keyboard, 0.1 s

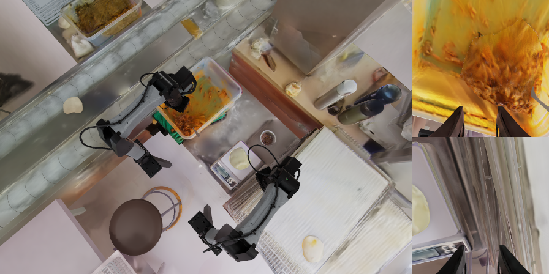R 248 870 -29, -1 100 -3, 47 -2 -88, 27. L -120 828 302, 4 100 6, 89 -1 -46, 28. Camera 1027, 0 98 19, 100 0 0

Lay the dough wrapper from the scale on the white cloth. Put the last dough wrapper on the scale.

R> a8 f3 w11 e1 z2 L> a13 f1 w8 q1
